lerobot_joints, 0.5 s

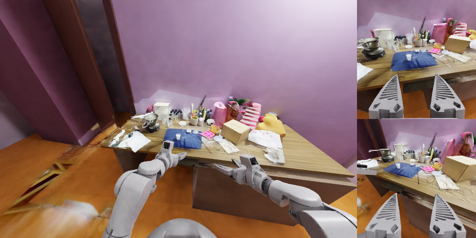R joints -90 -13 20 -148 11 -51 24, 448 -252 77, 81 25 -53, 29 -96 0, 119. L joints 66 3 20 -144 3 69 1, 520 39 97, 81 -26 -53, -31 -95 0, 119. Base. Camera 43 24 615, 87 0 -50, 0 -100 0
{"right_j1.pos": -89.6, "right_j2.pos": -13.3, "right_j3.pos": 20.1, "right_j4.pos": -148.0, "right_j5.pos": 11.2, "right_j6.pos": -51.0, "right_j7.pos": 23.9, "right_grip.pos": 99, "left_j1.pos": 66.3, "left_j2.pos": 3.1, "left_j3.pos": 20.5, "left_j4.pos": -143.7, "left_j5.pos": 2.9, "left_j6.pos": 69.0, "left_j7.pos": 0.9, "left_grip.pos": 99, "forward.pos": 0.0, "left.pos": 0.0, "turn_left.pos": 0.0}

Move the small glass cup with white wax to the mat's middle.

{"right_j1.pos": -89.6, "right_j2.pos": -13.3, "right_j3.pos": 20.1, "right_j4.pos": -148.0, "right_j5.pos": 11.2, "right_j6.pos": -51.0, "right_j7.pos": 23.9, "right_grip.pos": 99, "left_j1.pos": 66.3, "left_j2.pos": 3.1, "left_j3.pos": 20.5, "left_j4.pos": -143.7, "left_j5.pos": 2.8, "left_j6.pos": 69.0, "left_j7.pos": 0.9, "left_grip.pos": 99, "forward.pos": 24.8, "left.pos": 1.7, "turn_left.pos": 0.3}
